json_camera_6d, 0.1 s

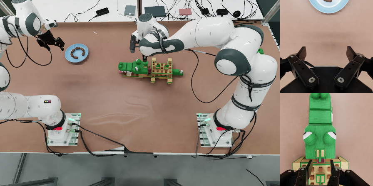R 37 -246 1109, 1 39 92, 7 -92 38, 42. L -560 -288 1050, 2 42 91, 100 1 -2, 88. Camera 1087, -2 -42 -91
{"right": {"position": [0.037, -0.246, 1.109], "rotation": [-0.997, -0.064, 0.040, 0.074, -0.920, 0.385], "gripper": 0.042}, "left": {"position": [-0.560, -0.288, 1.050], "rotation": [0.021, -0.908, 0.417, 1.000, 0.013, -0.023], "gripper": 0.088}}

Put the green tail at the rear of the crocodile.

{"right": {"position": [0.040, -0.247, 1.093], "rotation": [-0.997, -0.054, 0.047, 0.068, -0.916, 0.396], "gripper": 0.083}, "left": {"position": [-0.560, -0.288, 1.050], "rotation": [0.021, -0.908, 0.418, 1.000, 0.013, -0.023], "gripper": 0.089}}
